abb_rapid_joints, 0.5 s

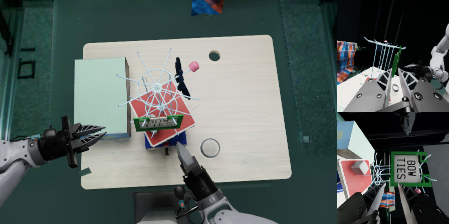R joints -112 -32 30 -120 -53 36 -42, 249 -73 327, 90 44 -2, 4 -5 100, 29. L joints 112 -21 -73 -105 -66 -17 -55, 289 126 391, 27 -96 -1, -93 -26 26, 14. Camera 149 -38 1163, 23 -1 -97, -5 -100 0
T_ROB_R: MoveAbsJ [-111.7,-31.9,29.7,-119.6,-53.2,36.0,-42.4], vmax, fine, tool0;
T_ROB_R: g_MoveTo 29.0;
T_ROB_L: MoveAbsJ [111.6,-21.4,-73.4,-104.9,-65.7,-17.4,-55.0], vmax, fine, tool0;
T_ROB_L: g_MoveTo 13.8;

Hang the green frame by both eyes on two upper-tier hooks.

T_ROB_R: MoveAbsJ [-112.7,-28.5,30.2,-119.8,-52.0,33.9,-44.8], vmax, fine, tool0;
T_ROB_R: g_MoveTo 29.4;
T_ROB_L: g_MoveTo 13.4;
